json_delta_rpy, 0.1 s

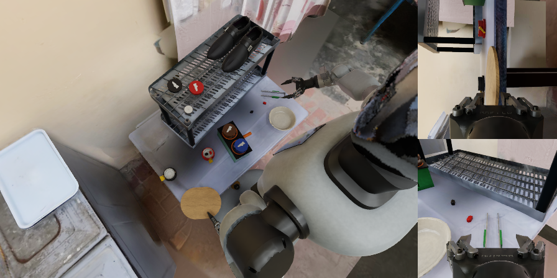R 359 -488 50, 55 60 -58, 74 -68 0, 86. L 88 253 8, 99 0 -13, -13 0 -99, 32. Camera 88 256 1091, 27 -21 -94, -62 -79 0

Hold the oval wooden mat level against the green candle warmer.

{"right": {"grip": 0.84}, "left": {"position": {"x": 0.4, "y": 0.4, "z": -0.3}, "grip": 0.26}}
